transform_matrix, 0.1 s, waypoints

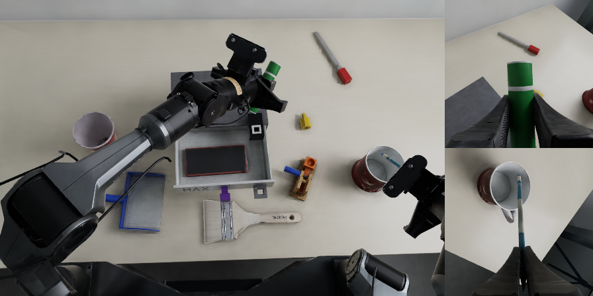R 150 -411 219, 43 -32 -85, 63 -57 53, 6. L 377 -114 233, 52 -60 -61, -62 -75 20, 24. Camera -3 -2 848, 36 -3 -93, -3 -100 2
right matrix: 0.651 0.629 0.425 0.150 0.758 -0.567 -0.322 -0.411 0.039 0.532 -0.846 0.219; gripper: 0.006
left matrix: 0.581 -0.624 0.522 0.377 -0.273 -0.754 -0.597 -0.114 0.766 0.205 -0.609 0.233; gripper: 0.024

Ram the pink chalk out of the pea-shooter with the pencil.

right matrix: 0.642 0.635 0.431 0.165 0.765 -0.566 -0.306 -0.412 0.049 0.526 -0.849 0.146; gripper: 0.000
left matrix: 0.774 -0.514 0.370 0.382 -0.125 -0.696 -0.707 -0.171 0.621 0.501 -0.603 0.246; gripper: 0.012
